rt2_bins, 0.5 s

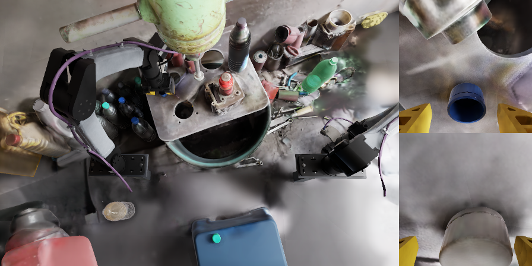R 135 -527 -328, -2 6 -100, 59 -80 -6, 78. L 278 218 24, -2 0 -100, 0 -100 0, 53. Camera -126 -9 812, 29 10 -95, 2 -100 -9

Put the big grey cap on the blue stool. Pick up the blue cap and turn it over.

0 129 127 128 127 127 128 41 128 128 128 129 128 128 112
